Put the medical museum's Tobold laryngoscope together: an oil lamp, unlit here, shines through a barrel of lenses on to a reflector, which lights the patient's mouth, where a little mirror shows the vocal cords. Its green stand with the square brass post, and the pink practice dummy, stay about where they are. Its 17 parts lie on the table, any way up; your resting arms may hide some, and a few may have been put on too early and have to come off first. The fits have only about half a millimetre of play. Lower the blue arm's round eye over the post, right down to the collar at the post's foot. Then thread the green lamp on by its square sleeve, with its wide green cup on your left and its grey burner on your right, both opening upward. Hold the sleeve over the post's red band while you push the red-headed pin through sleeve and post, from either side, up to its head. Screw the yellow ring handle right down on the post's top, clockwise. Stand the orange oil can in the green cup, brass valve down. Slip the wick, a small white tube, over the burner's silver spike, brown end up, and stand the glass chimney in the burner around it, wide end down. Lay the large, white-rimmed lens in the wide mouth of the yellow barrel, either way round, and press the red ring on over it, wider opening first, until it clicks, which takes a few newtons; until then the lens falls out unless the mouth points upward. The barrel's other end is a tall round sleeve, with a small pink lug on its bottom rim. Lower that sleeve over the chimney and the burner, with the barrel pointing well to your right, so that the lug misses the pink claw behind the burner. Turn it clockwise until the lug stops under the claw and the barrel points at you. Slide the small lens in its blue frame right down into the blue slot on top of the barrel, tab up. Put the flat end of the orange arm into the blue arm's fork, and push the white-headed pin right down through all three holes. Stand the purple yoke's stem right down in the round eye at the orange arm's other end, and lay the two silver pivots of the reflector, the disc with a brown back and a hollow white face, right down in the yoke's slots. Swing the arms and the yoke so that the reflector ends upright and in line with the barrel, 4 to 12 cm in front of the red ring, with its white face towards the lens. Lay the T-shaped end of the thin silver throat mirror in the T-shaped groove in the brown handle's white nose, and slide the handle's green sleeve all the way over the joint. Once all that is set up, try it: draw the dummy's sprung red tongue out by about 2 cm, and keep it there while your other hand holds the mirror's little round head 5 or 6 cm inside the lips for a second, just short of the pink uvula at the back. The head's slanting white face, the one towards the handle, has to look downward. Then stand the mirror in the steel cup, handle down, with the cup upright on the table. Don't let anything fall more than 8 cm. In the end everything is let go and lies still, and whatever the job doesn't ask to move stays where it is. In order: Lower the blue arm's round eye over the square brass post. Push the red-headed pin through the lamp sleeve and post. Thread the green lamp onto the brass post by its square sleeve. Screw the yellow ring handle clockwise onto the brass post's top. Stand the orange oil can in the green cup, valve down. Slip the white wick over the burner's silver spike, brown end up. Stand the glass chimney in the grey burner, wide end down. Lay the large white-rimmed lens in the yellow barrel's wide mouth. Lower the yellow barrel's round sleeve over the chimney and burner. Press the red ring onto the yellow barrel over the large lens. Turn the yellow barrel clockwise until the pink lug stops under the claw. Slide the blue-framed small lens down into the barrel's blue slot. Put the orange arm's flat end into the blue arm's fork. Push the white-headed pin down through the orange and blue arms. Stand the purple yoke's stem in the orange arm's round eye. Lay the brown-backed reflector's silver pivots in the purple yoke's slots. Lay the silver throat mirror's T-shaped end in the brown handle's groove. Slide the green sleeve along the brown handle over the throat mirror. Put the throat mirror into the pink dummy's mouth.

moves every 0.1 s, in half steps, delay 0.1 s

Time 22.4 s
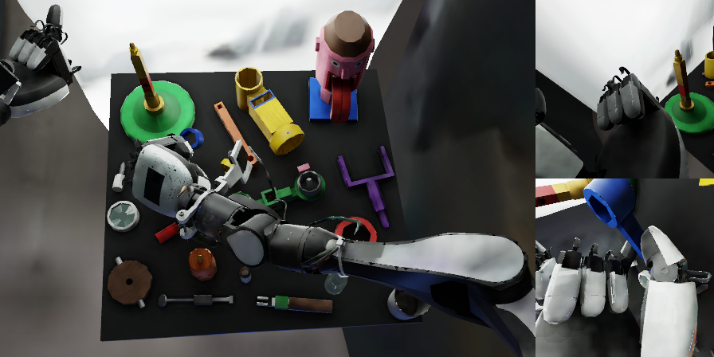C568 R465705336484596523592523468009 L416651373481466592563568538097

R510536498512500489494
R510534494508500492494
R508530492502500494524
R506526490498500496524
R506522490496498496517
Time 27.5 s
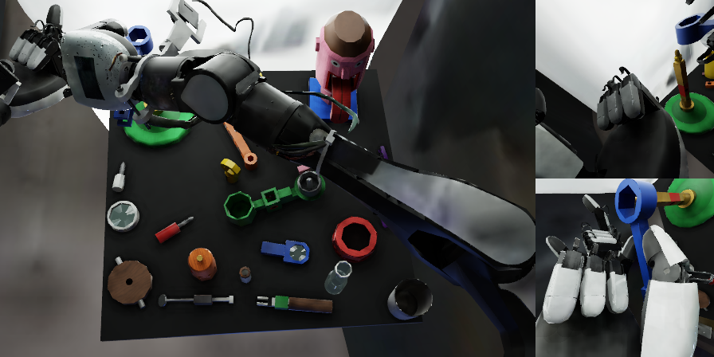C568 R455656353500597524600502492010 L416651373481466592563568538097

R482506505502502496494
R484508503
R484508503
R484508505502502498494
R488506505
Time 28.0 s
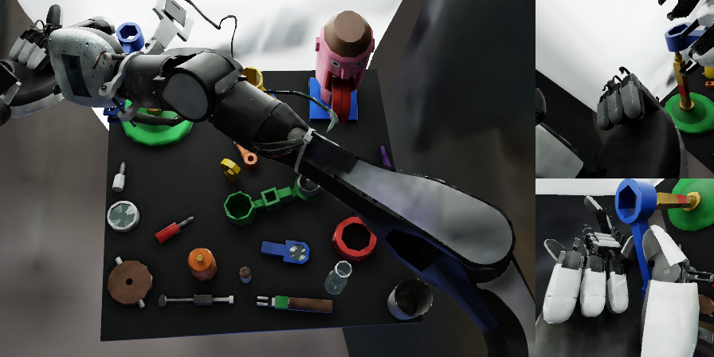C568 R452658355502597525600500491010 L416651373481466592563568538097

R490502502
R494500500
hold
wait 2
R504506504
R506512506498500502494
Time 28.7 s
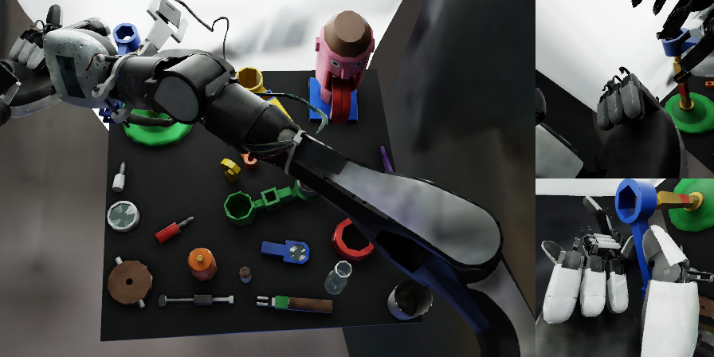C568 R450659355503597526600500490010 L416651373481466592563568538097

R508518504
R506514504
R504512502
R502512502
R500514500
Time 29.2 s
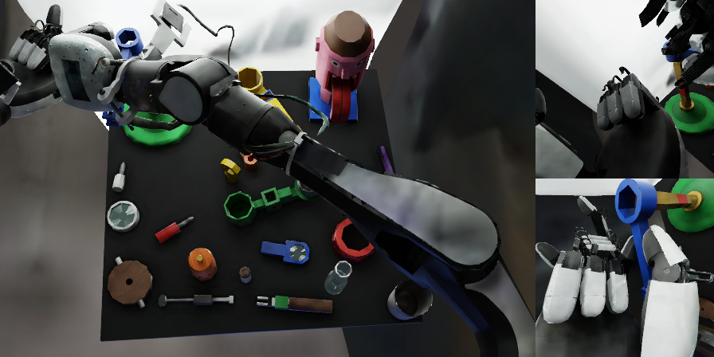C568 R451662356502597525600500491010 L416651373481466592563568538097

R500514500
R502510500
hold
hold
hold
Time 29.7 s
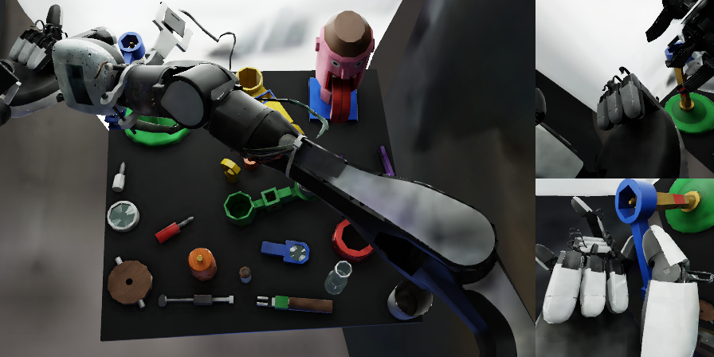C568 R451664356502597524600500490010 L416651373481466592563568538097

hold
R502502498
R502506496498498498494
R502504498
R502504498
R500500502
R500498504500502502494
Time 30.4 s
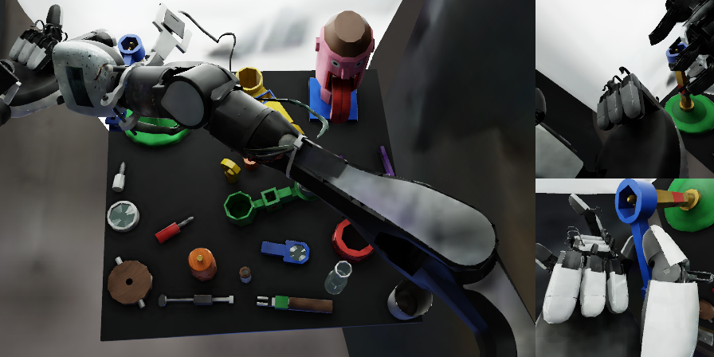C568 R451664355503597524600500491010 L416651373481466592563568538097

R500504504
R500512502
R500518500
R500518498
R500516498
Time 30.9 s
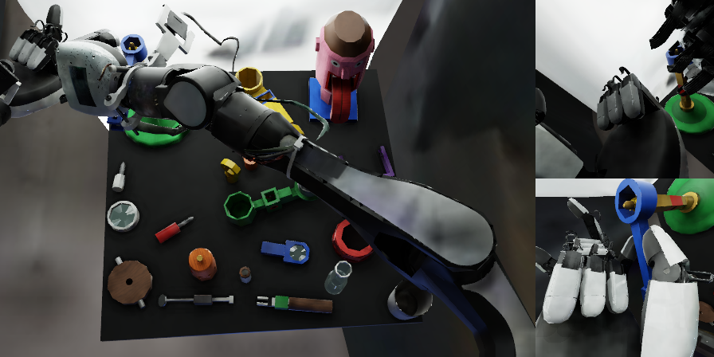C568 R451666356502597524600501490010 L416651373481466592563568538097

R498514498
R498510500
R498504500
hold
hold
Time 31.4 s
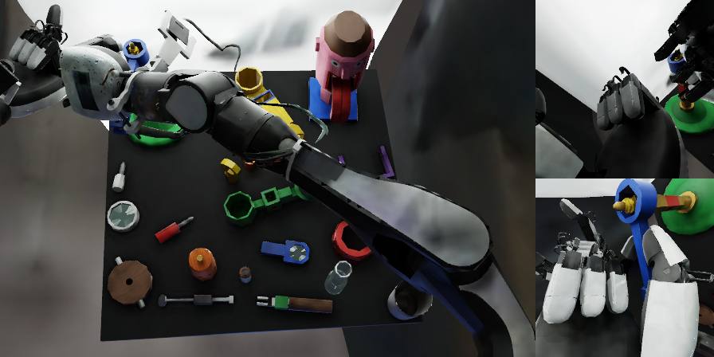C568 R451668356502597524599500490010 L416651373481466592563568538097

hold
R500506498 L482522493494502496500
R500512498 L463544484490504492500
R500516500 L451556480488504495500
R502522500 L464564494490502492500
R500524500 L484574507492502492500
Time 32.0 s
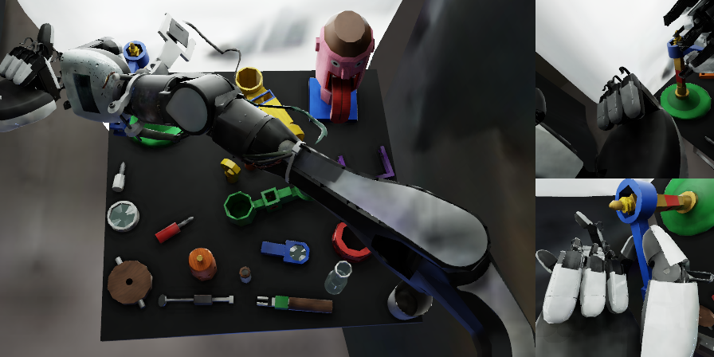C568 R451670356502597524600501490010 L410658371482472594566567533097

R500522500 L501582512492504492500
R500520498 L509582512494502492500
R500516498 L509572512496498492500
R500514498 L506558510498496494500
R500512500 L506548508498496496500
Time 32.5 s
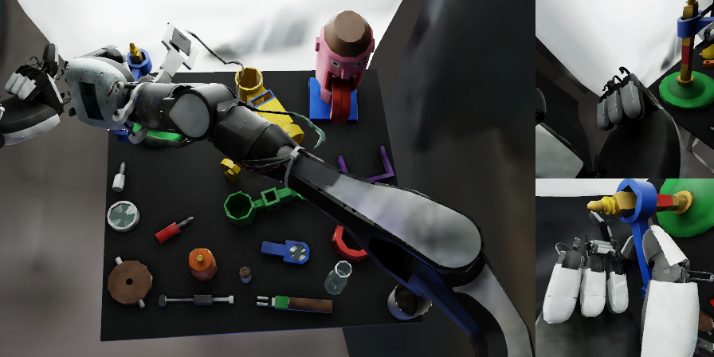C568 R451675356502597524600501490010 L405674373480477595570565531097

R500510500 L504538506498496496500
R498508500 L502530504
R498506500 L502524502498498498500
R498510500498500500494 L502514502
R500514498 L502506500
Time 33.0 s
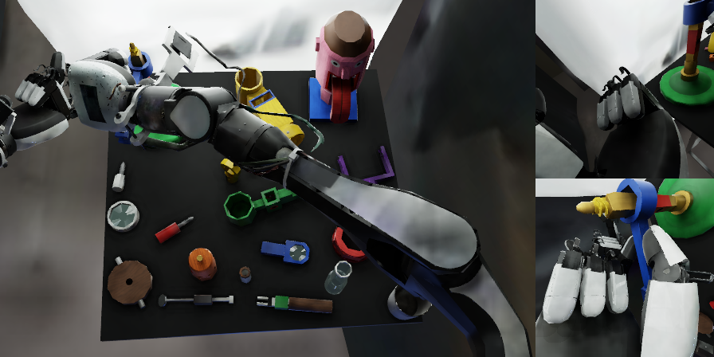C568 R451676356502597524600501490010 L405681374477478595570564532097

R500518498 L500502500
R500520498
R500514498
R500506498
hold
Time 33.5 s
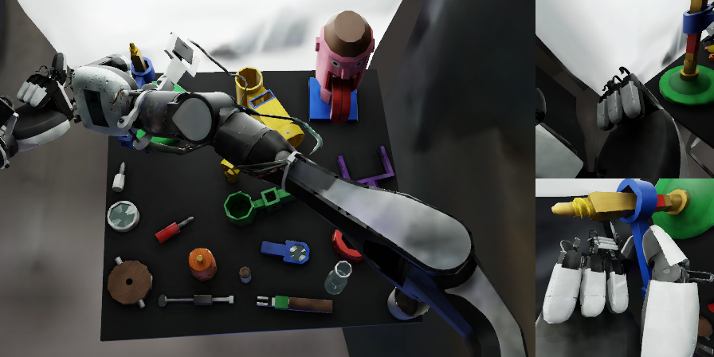C568 R451680356502597523600500490010 L406681374477479595570564532097

hold
hold
R498510498
R498520498
R498530498
R500538496
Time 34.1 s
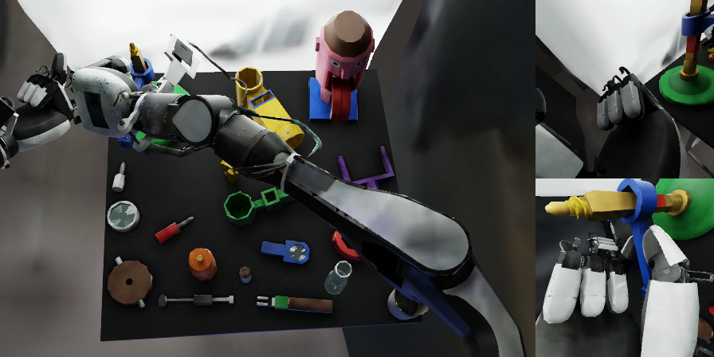C568 R451680356501597524600501490010 L406681374477479595570564532097

R500536496
R498530496
R498524498
R498514498
R498514498
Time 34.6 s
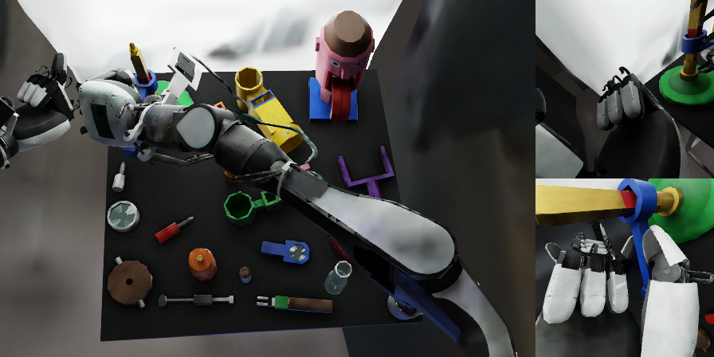C568 R451688356502597523600501490010 L406681374477479595570564532097

R500514500
R500516498
R500520498
R500516498500500502494
R500510498
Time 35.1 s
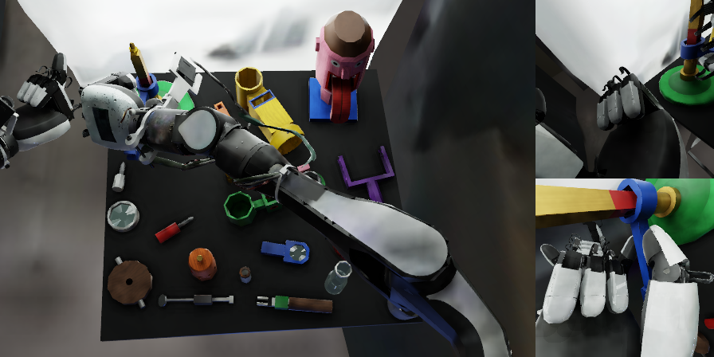C568 R451691356501597524600501490010 L406681374477479595570564532097

R500504498
hold
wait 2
R500506498
R500512498
R500510498
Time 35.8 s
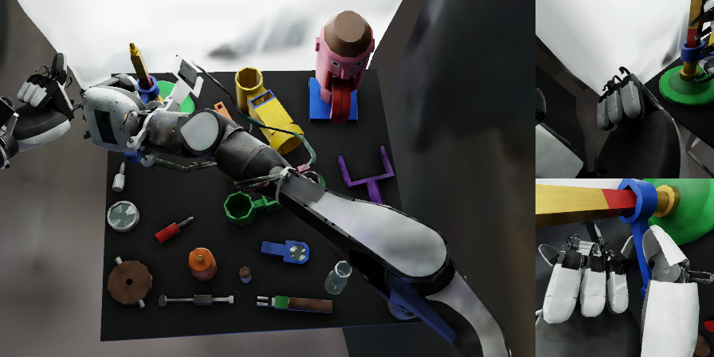C568 R451692356501597524600502490010 L406681374477479595570564532097

R500514496
R500516498
R500516500
R500518498
R498514496
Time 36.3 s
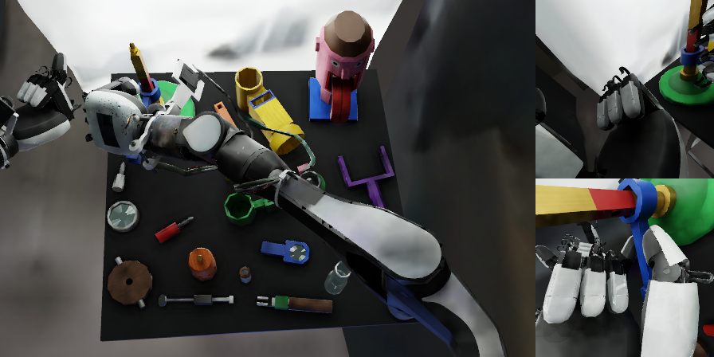C568 R451694356500597524599502490010 L406681374477479595570564532097

R498514496
R500512496
R500512496
R502512496
R502512496
R502510496
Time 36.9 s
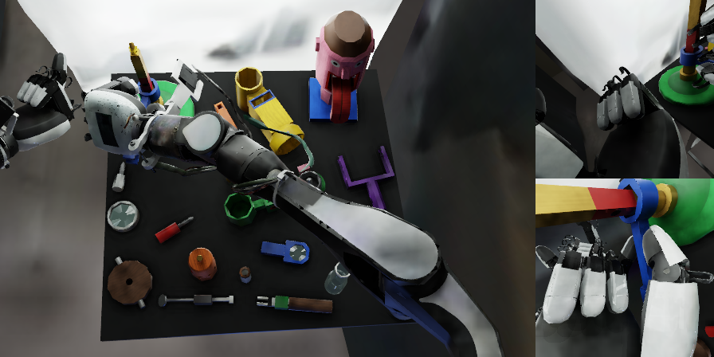C568 R450694356500597524599503490010 L406681374477479595570564532097

R502510496
R502508496
R502504498
hold
hold
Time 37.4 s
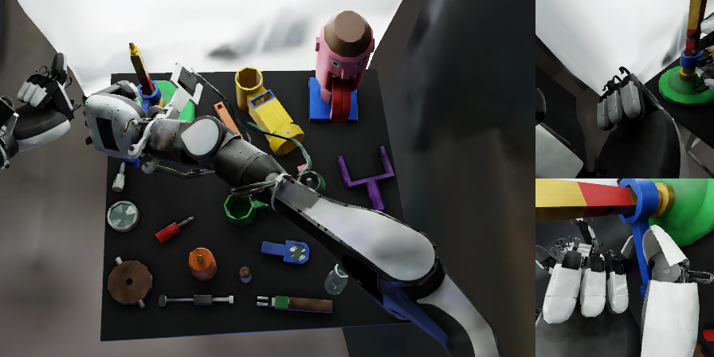C568 R450696356501597525600501490010 L406681374477479595570564532097

R500502500492500502494
R500504498484500503494
R498512496488498503494
R498518496494498500494
R498520496
R500520496
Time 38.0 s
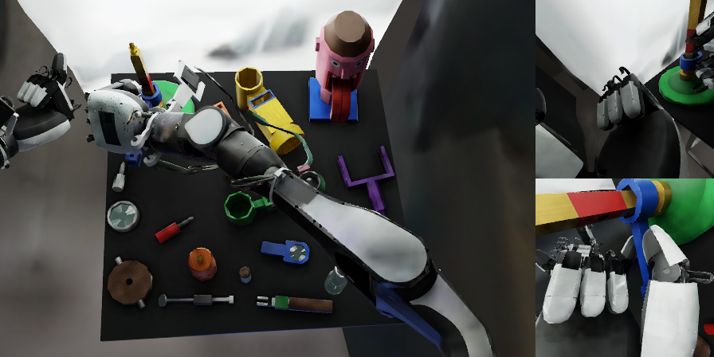C568 R450697356499598518599503490010 L406681374477479595570564532097

R498520496496498500494
R500518498
R500514498
R500510498
R500504498
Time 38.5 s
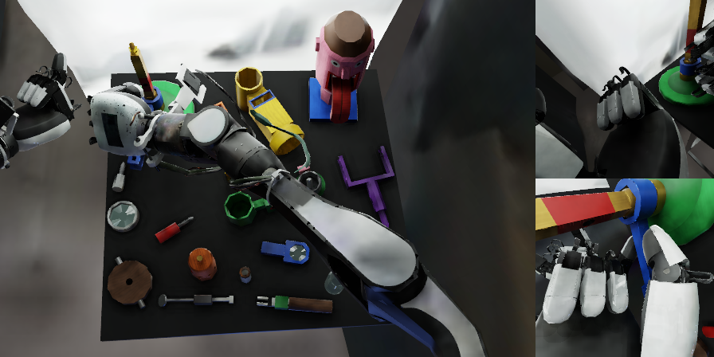C568 R450700356499599516600503491010 L406681374477479595570564532097

R500504498
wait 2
R502504502
R504506504502502500494
R504502498500500500494
R504500492496500500494
R506502490
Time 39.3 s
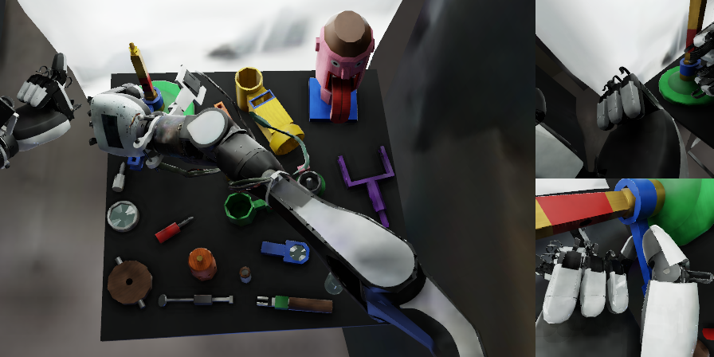C568 R450701356499599516599503490010 L406681374477479595570564532097

R508502490
R507502488
R507502488
R506502492
R502502494
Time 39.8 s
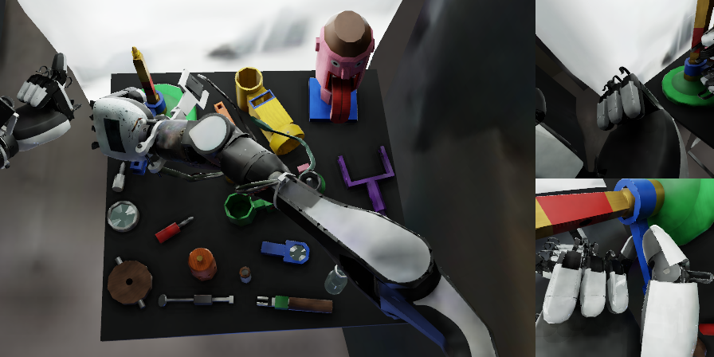C568 R452700354499599516599502490010 L406681374477479595570564532097

R500502496
R500502496
R502502496
R502502496
R500502496
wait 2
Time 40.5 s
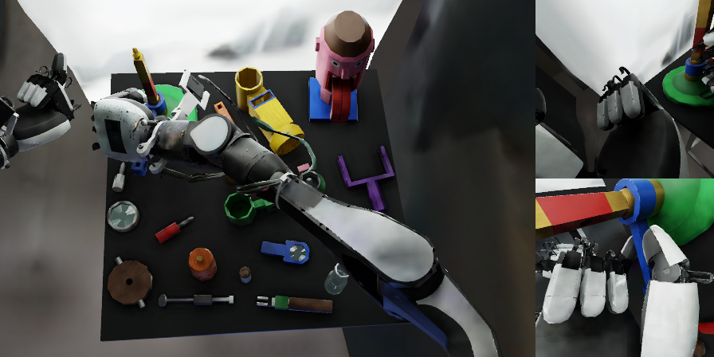C568 R452700354499599516599502490010 L406681374477479595570564532097

hold
R500502498498500500519
R500502498498500500519
R500500498500500500511
R498490510506500500509
R497482512506500500507
R499484512504502500505
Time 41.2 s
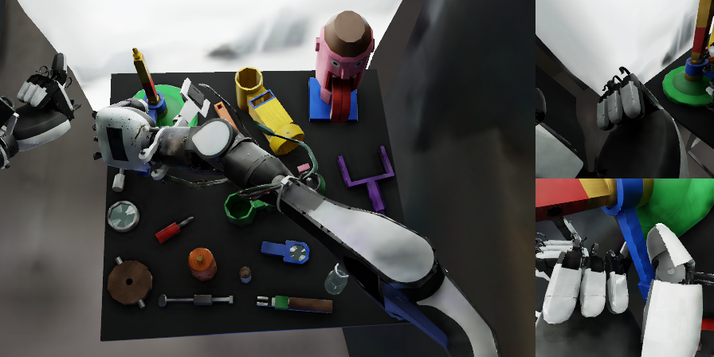C568 R452703351499599512600502492017 L406681374477479595570564532097

R498490508504502500505
R500496504
R500470494500502502505 L492494492495494486500
R502442490500502506505 L483486485489490474500
R502440498506500504505 L485484485491494480500
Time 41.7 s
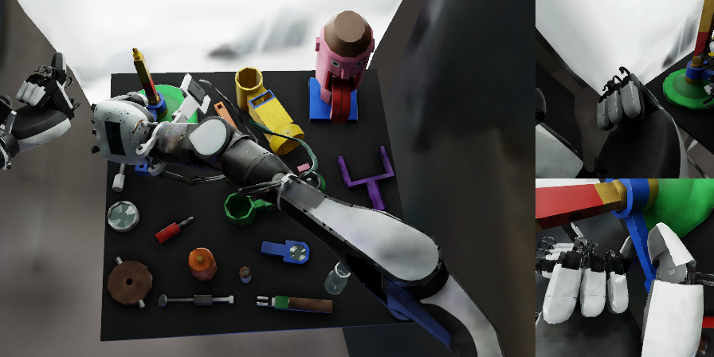C568 R452701352499599512599502488018 L405681374474481595572562533097

R521460485504510510508 L479476483491492480500
R539478466503518516508 L477478477487488473500
R556492449497522514512 L479476473487486473500
R566500445492526510511 L485476473489488476500
R560498465498522504509 L487478479491490482500
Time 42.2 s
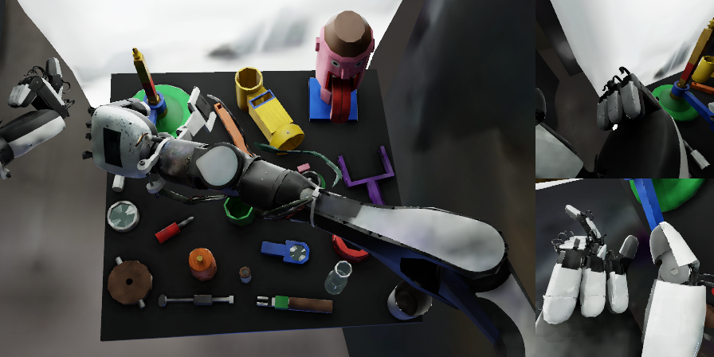C568 R454691342488598513597514480024 L403679368463501593583546533097

R560500461486528505512 L487480479489488480500
R558500447482534507511 L489482476485484477500
R544500464488524505509 L493484482491488484500
R523488471490522504517 L493482484491486484500
R511476469488530507515 L495488482485480479500
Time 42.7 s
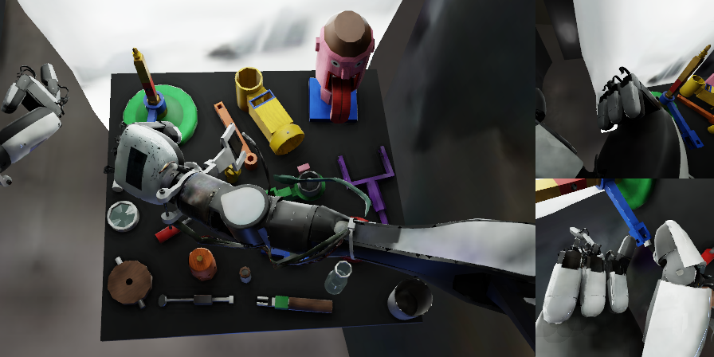C568 R464689331486599508590516460034 L401677363454519587586535538097

R494484464488536503522 L497482484485476479500
R474500459488534497518 L496478490487472481500
R464524448486532493518 L494476492489470480500
R461536440486530491513 L494474490491470480500
R465538434488530491513 L497476484493472478500
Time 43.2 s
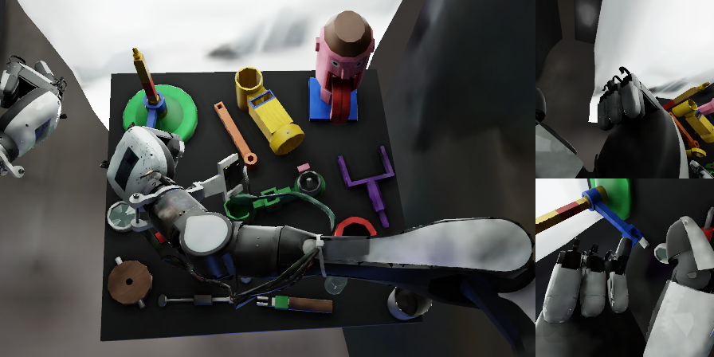C568 R465689326489599503575510435052 L401676361443538573582525551097

R473540431489530488510 L499478478493472476500
R477546437491524488510 L503484470491472472500
R479554445494518490508 L505486468491474472500
R486538463498508494507 L504490464489476472500
R491518478500502498505 L504494462489476472500
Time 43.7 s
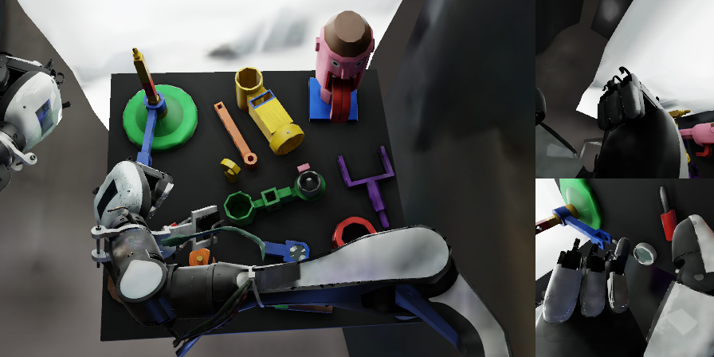C568 R461699313497600496557499418062 L402673355439559552571512570097

R494502492500500500505 L504494462489478474500
L506498460489476470500
L504496462489476474500
L502498464487476473500
L502500466487476473500
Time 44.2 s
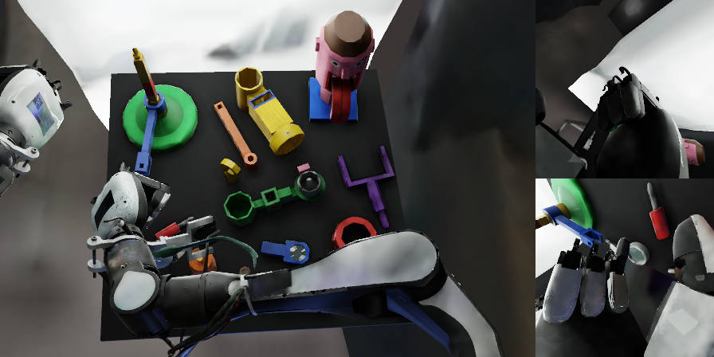C568 R460701311498600496556498417063 L404673347446577535559505581097

L503502468487476473500
L501502472487474473500
L497502476485474473500
L499500482485476475500
L503502484487476473500
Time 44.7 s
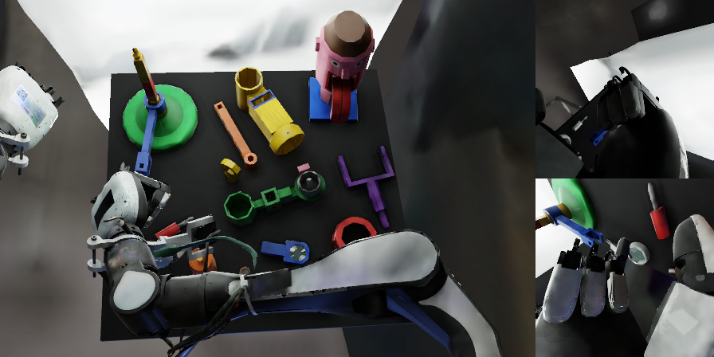C568 R460701311498600496556498417063 L405674339460591514541504591097

L500500492493484484500
L500498492491484484500
L504498490487480479500
L506498492485476475500
L508496492485476475500
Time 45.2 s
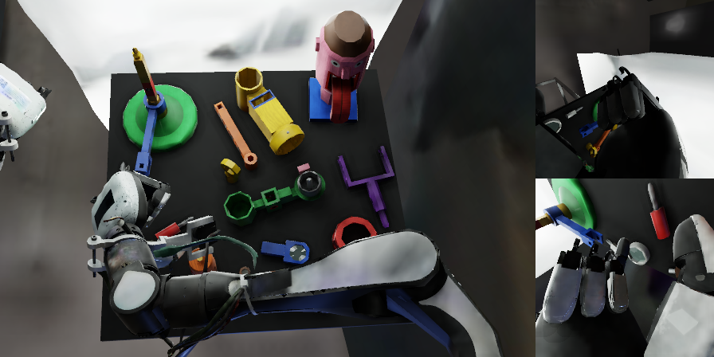C568 R460701311498600496556498417063 L405675336477597499525507596097

L506496496489488484500
L504496500496498494500
L504498502
hold
hold
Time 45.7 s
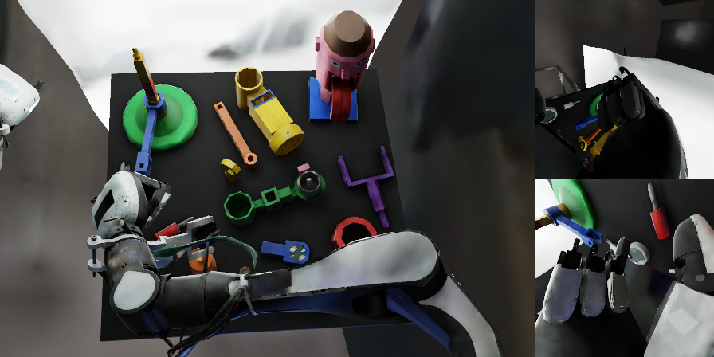C568 R460701311498600496556498417064 L406674334489599489516512598097

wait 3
R498510502500500500485
R498522502500498502485
R498532500500498500472
R500538496498498498478
R500528496498500500487
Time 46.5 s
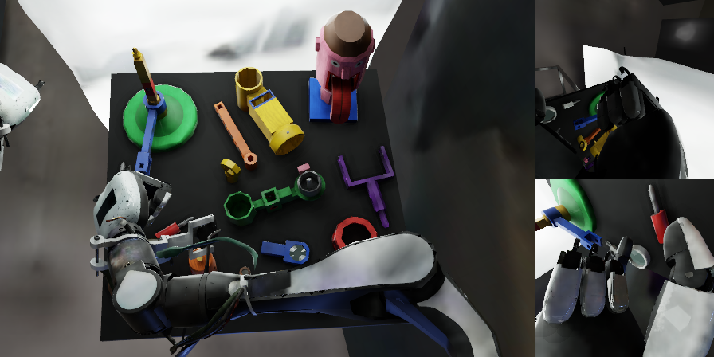C568 R460704312497600497556499417043 L406674335489599489516512598097

R498522494500500500491
R498522496500498500494
R498524494
R500518494
R500516496
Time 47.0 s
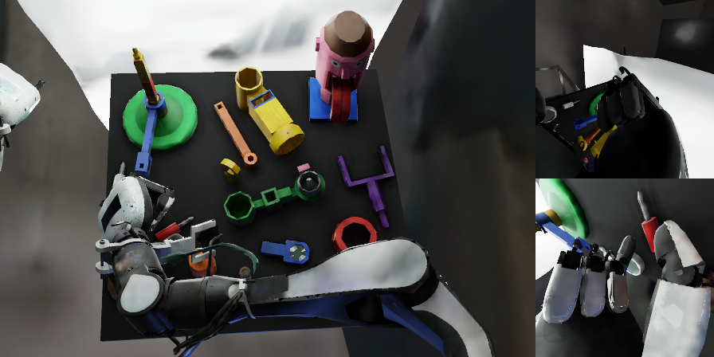C568 R460708312497600497556499417031 L406674335489599489516512598097

R498516496
R498520496
R498520494
R498514494
R498512492
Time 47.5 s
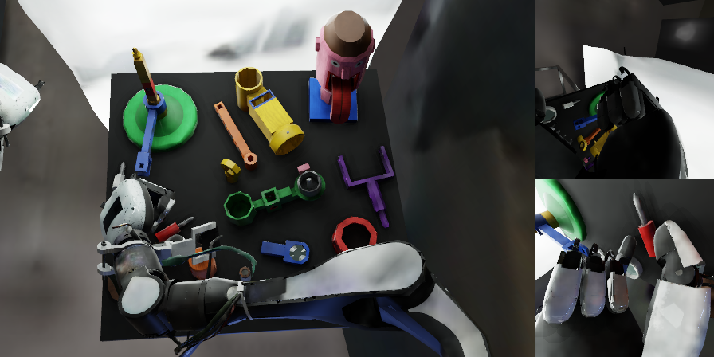C568 R460710312497600498556499417031 L406674335489599489516512598097

R500512492498498500470
R500512492498498500470
R500512492498500500484
R500512492
R500512492
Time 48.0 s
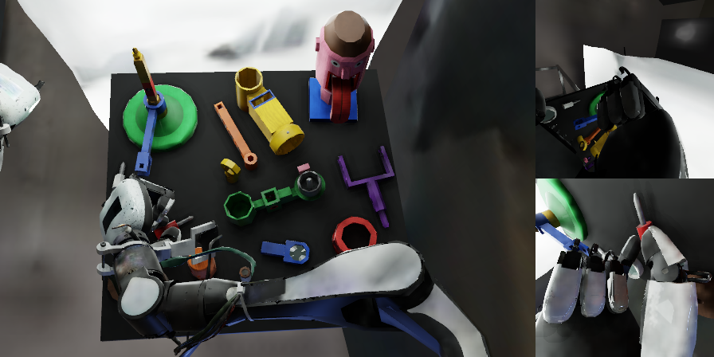C568 R460710313498600499556500417007 L406674335489599489516512598097

R500512492
R500510492
R500510492
R500510492
R500510492
R500510492
R500510492
R500510494
R500510492
R500510492
R500510492
R500510492
R500510492
R500510492
R500510492496498500523
R500510492496498500523
R500510492496500500516
R500510494496500500511
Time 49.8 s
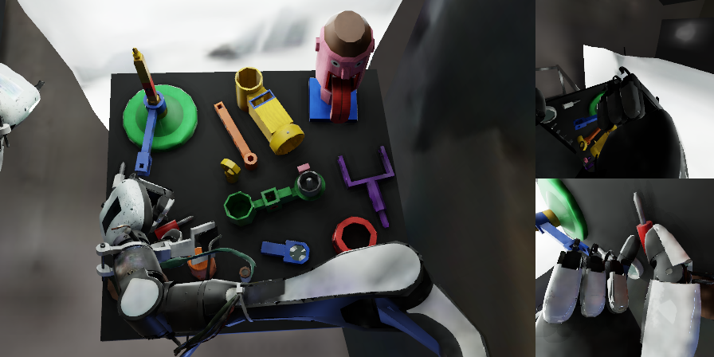C568 R460710313498600499556500417015 L406674335489599489516512598097

R500510494496500500508
R500510494496500502506
R500508494496500502505
R500508494
R500508492
R500508492
R500508494
R500510494
R500508494
R500508494
R500508494
R500508494
R500508494
R500508494
R500508494
R500508494
R500508494
R500508494
R500512494
R500514494
R500516494
R500518494
R500518494
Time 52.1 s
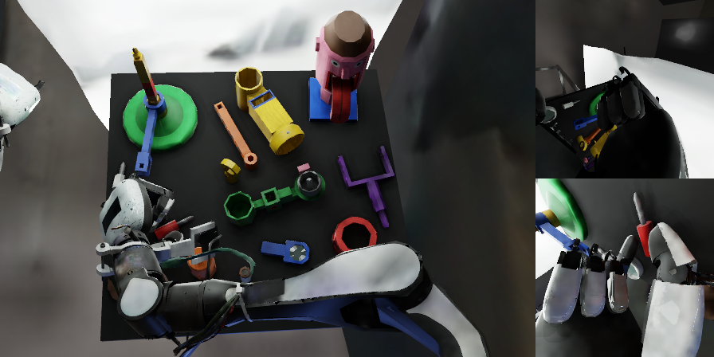C568 R460710313498600499556500417020 L406674335489599489516512598097

R500516492
R500516492
R500516492
R500516492
R500516492
R500516492
R500518492
R500516492
R500516492
R500516492
R500518492
R500516492
R500504494498500502506
R502494498498500500506
R500486498496492502506
R498480498494484502506
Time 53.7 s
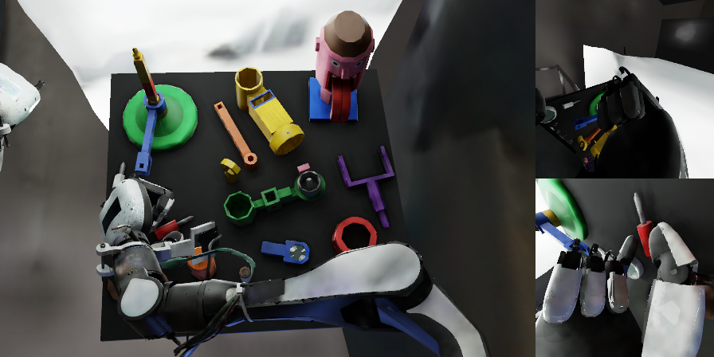C568 R460710312498600498557500418021 L406674335489599489516512598097

R500474502494476504505
R503466512496470506505
R509468522502482504505
R513474527506498502505
R511480522506504498500
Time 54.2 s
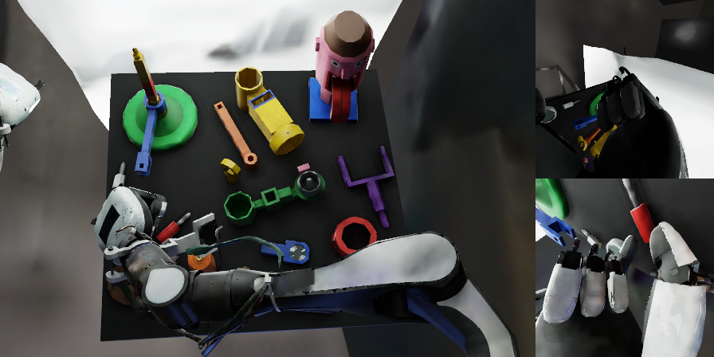C568 R458709309494599489572497430023 L406674335489599489516512598097

R505482518506502498500
R501482514506500500500
R501480514508500500500
R503484512
R502492508
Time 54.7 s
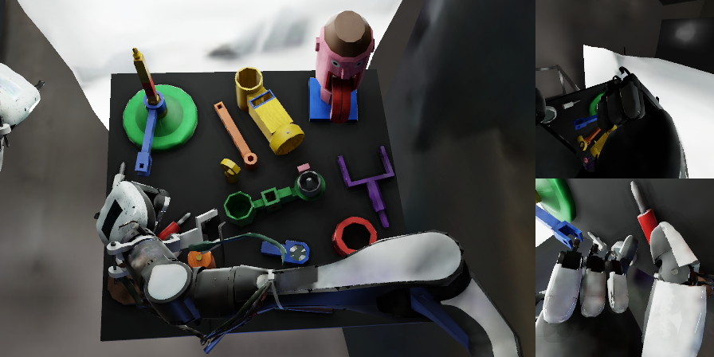C568 R459708310494599491571497430023 L406674335489599489516512598097

R500496504
hold
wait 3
R502510500504500496500
R506516500506498494500
R506520496506498494500
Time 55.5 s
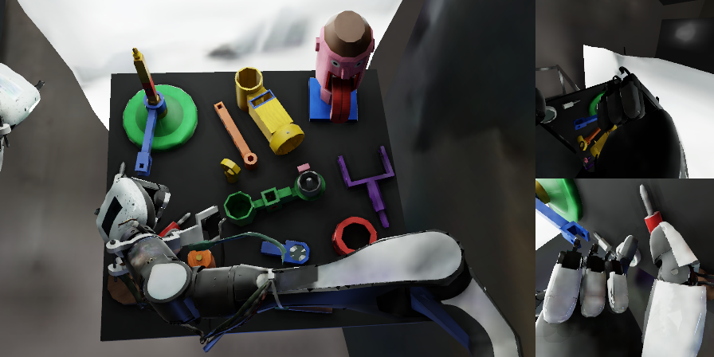C568 R459707312496600494571499430023 L406674335489599489516512598097

R504520492504498496500
R502520494
R498520494
R498520494
R498516494
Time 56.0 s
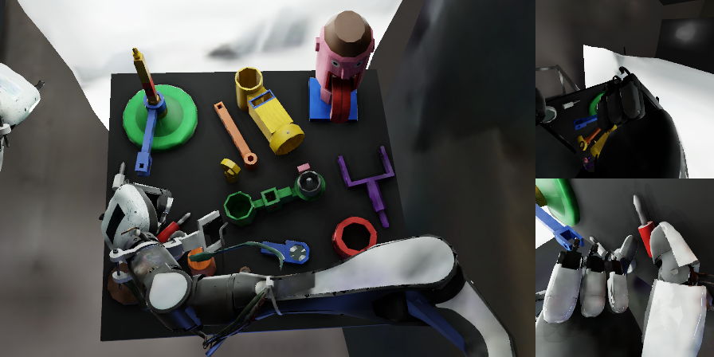C568 R460710312499600498571499430023 L406674335489599489516512598097

R498510494
R498506494
R498506496
R498506496
R500504496
R500504496
R500504496
R500504498
R500504498
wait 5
R500502498498500500473
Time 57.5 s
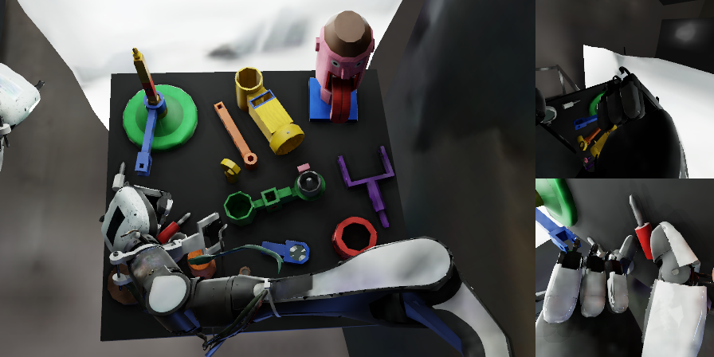C568 R460711312499600498571500430024 L406674335489599489516512598097

R500502498498500500473
R500500500498500500485
R500498502500500500489
R500498502500500500489
R500498502500500500489
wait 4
R500478500 L530500495490502504480
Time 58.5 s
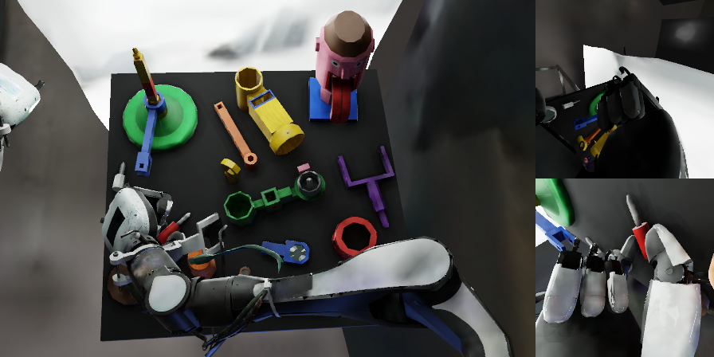C568 R460712311499600497572499430014 L406674335489599489516512598097

R500458500502500498490 L560498489480506507480
R502444502504500498490 L576496493478510507487
R492458496514494495490 L588496496476510505480
R487480489522490491490 L590496496474508507484
R485496479520488491490 L584496498476508507490
